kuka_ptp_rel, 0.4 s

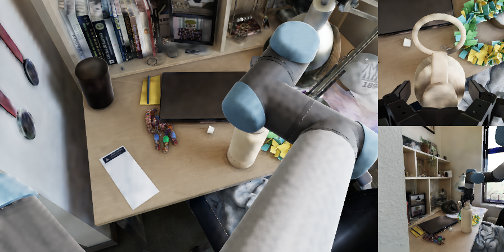R joints -198 -82 104 -118 -86 -31, 572 -27 227, 13 4 -99, 23 -97 0, 85. Camera 154 1 787, 50 20 -84, 37 -93 0

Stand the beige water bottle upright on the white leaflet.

PTP_REL {A1 0.08, A2 -0.16, A3 -0.09, A4 0.10, A5 -0.15, A6 0.07}
GRIP(27.9)
